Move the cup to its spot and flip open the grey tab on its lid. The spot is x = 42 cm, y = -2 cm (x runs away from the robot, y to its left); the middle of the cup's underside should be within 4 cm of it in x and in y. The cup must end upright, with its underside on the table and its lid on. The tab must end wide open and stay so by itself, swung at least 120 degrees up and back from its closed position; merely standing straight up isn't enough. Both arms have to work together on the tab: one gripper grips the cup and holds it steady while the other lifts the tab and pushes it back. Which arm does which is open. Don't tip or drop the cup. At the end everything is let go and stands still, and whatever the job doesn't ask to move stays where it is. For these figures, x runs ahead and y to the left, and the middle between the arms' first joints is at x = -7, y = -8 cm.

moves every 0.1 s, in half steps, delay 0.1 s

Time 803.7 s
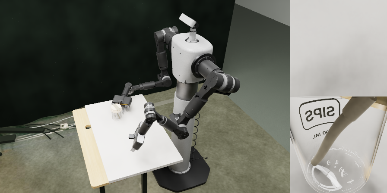C534 R448812652476524406403500524080e547799747 L483791545465590525515479597080e559783567

R497500491 L498504503501504503500
R497500491e493502510 L498502506502504504500
R497500493e491502513 L497500505
R499502497 L498502503501502503500
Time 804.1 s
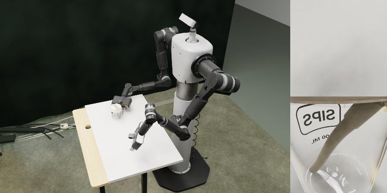C534 R447812650476524406403500524080e546798746 L482792546464589527518478596080e561784564

R499502494 L497502505e511504483
R499500494 L498502506502502501500e511504481
R499500494 L500502500502504501500
R499500494 L499500502
